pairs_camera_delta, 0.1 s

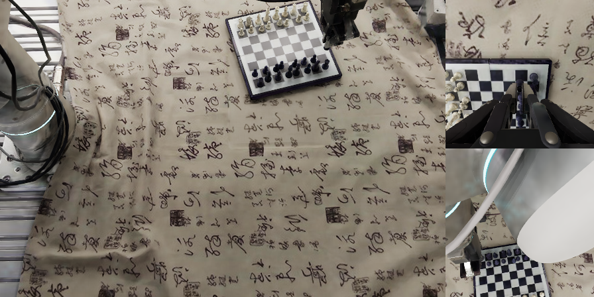R 225 -228 903, 2 36 93, 26 90 -35, 6. Camera 836, -1 -37 -93

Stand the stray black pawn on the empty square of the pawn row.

position x=-1 y=+4 z=+0 rotation rx=-0.2 ry=-0.2 rz=+0.3 grip=-5
